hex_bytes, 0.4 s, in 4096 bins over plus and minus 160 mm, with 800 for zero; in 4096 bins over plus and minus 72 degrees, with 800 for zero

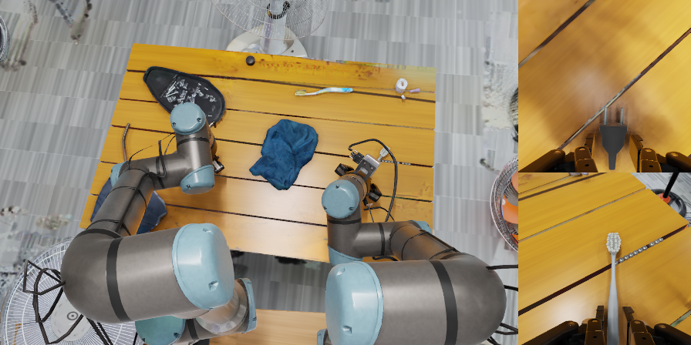R 202 1189 326, 32 87 38, 76 1 -65, 23. L -221 1190 384, -1 100 0, -62 0 79, 42. Camera 1207, -7 96 28, 100 7 0

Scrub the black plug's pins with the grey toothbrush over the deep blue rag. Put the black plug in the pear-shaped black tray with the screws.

800800800800800800FFF800800800800800800FB1
